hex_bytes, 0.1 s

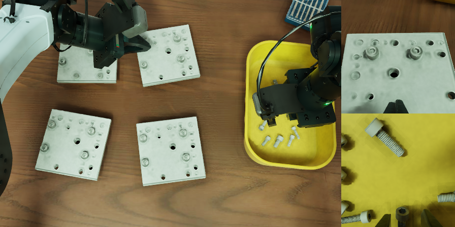R 246 680 223, -3 100 -2, -14 2 99, 20. L -41 639 337, 81 58 8, 12 -2 -99, 0. Camera 712, 2 95 30, 100 -2 0

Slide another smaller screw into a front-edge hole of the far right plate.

800800800800800800CB6800800800800800800FFF
